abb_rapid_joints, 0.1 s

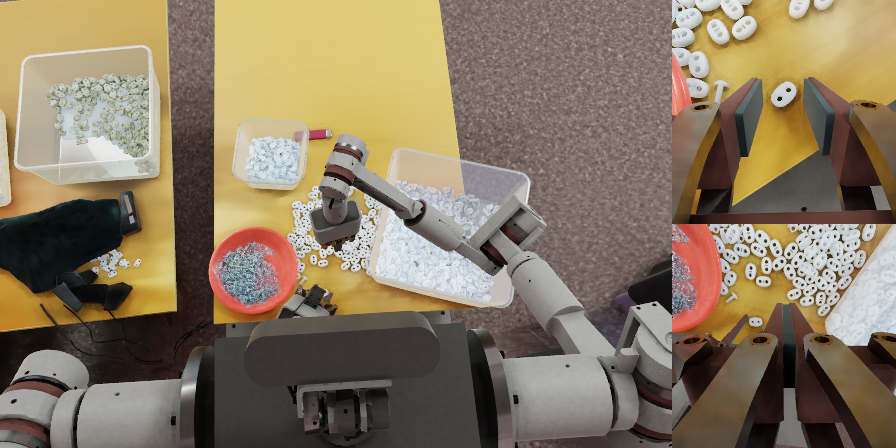R joints 143 -100 -137 -89 41 128 54, 314 -6 166, -1 0 -100, 22 -98 0, 0. L joints -50 -102 155 -118 51 75 -12, 241 33 30, 45 -23 -86, -53 -85 -5, 29. Camera 4 3 1302, 30 -1 -95, -6 -100 -1
T_ROB_R: MoveAbsJ [143.2,-100.1,-137.3,-88.6,41.0,127.6,54.1], vmax, fine, tool0;
T_ROB_R: g_MoveTo 0.0;
T_ROB_L: MoveAbsJ [-49.6,-101.6,154.7,-118.3,51.3,74.5,-12.3], vmax, fine, tool0;
T_ROB_L: g_MoveTo 29.5;

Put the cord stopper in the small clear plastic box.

T_ROB_R: MoveAbsJ [143.8,-99.4,-136.2,-90.0,41.7,129.3,54.2], vmax, fine, tool0;
T_ROB_R: g_MoveTo 0.4;
T_ROB_L: MoveAbsJ [-52.7,-101.8,154.9,-119.3,46.8,79.3,-8.2], vmax, fine, tool0;
T_ROB_L: g_MoveTo 28.2;
